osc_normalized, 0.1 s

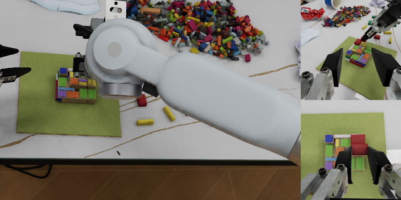R 604 -194 67, 54 -5 -84, -10 -100 0, 23. L 577 -57 131, 41 -86 -31, -90 -43 0, 44. Camera -15 -13 854, 55 -28 -78, -16 -96 23

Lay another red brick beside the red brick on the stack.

[0.002, 0.000, 0.006, 0.000, 0.000, 0.000, 0.77, 0.000, 0.000, 0.000, 0.000, 0.000, 0.000, 0.12]
